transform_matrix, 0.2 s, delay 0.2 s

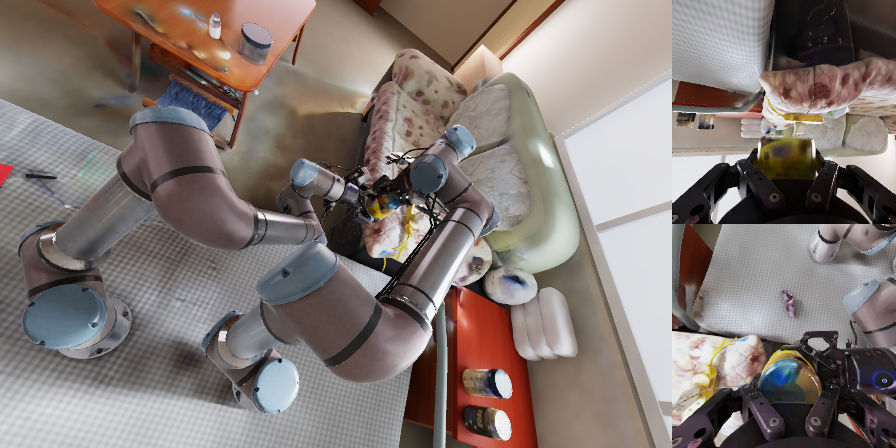R 565 -329 218, 0 0 -100, -18 98 0, 81. L 566 -335 172, 26 -94 -21, 96 26 0, 83. Camera -6 -12 801, 55 -25 -79, 26 -85 45
right matrix: -0.984 -0.181 0.002 0.565 -0.181 0.984 -0.002 -0.329 -0.002 -0.002 -1.000 0.218; gripper: 0.081
left matrix: -0.053 0.964 0.259 0.566 0.200 0.265 -0.943 -0.335 -0.978 0.002 -0.207 0.172; gripper: 0.083

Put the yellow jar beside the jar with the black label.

right matrix: -0.984 -0.180 0.003 0.565 -0.180 0.984 -0.003 -0.329 -0.002 -0.004 -1.000 0.218; gripper: 0.041
left matrix: -0.052 0.965 0.258 0.566 0.199 0.263 -0.944 -0.335 -0.979 0.002 -0.206 0.172; gripper: 0.088
